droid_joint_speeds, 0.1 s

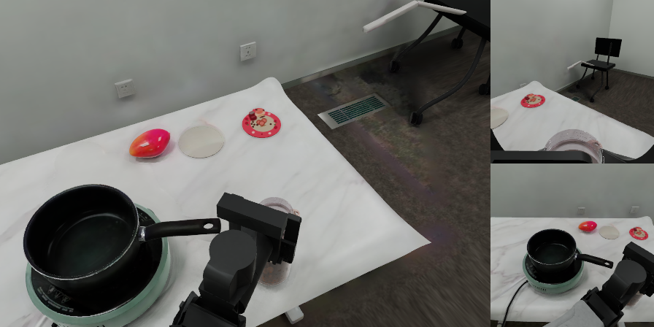R joints -74 49 20 25 -3 -1, 315 98 186, 94 32 -7, 32 -95 1, 60. Camera 1 -122 745, 49 45 -74, 67 -74 0

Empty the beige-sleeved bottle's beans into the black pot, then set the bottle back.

[0.42, -0.16, 0.26, -0.32, 0.24, -0.67, 0.74]
